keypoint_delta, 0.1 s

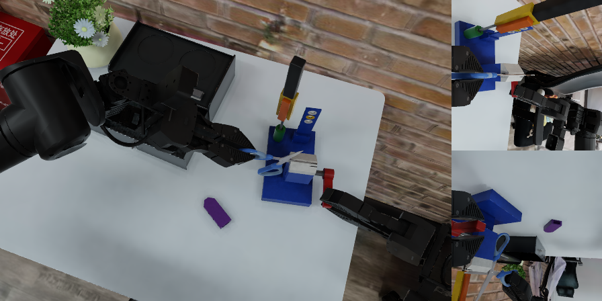R 194 687 182, -76 35 55, -33 -93 14, 22. L 34 623 249, 82 57 -12, -14 0 -99, 9. Camera 771, 0 93 38, 100 0 0

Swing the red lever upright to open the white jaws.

R499489503493494493507502506 L500500500501500509499500492
